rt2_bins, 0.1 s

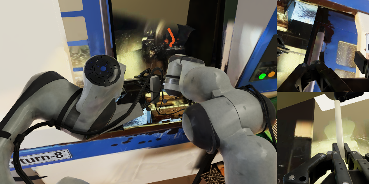R 672 233 246, 32 91 -28, 35 16 92, 13. L 312 264 436, 47 24 -85, -60 79 -12, 56. Camera -122 53 966, 69 15 -71, 21 -98 0

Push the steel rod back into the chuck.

0 128 128 128 128 128 128 255 127 130 129 129 127 125 96
